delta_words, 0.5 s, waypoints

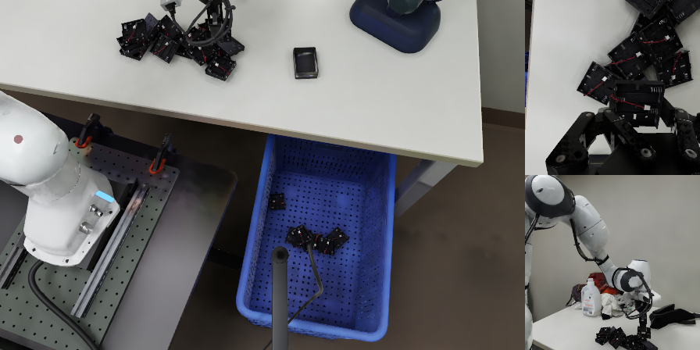R -110 728 691, -1 100 4, -8 -4 100, 59. Camera 831, 0 92 39, 100 0 0

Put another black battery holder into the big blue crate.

R left 3 up 3 near 8 tipnear 1 close 40
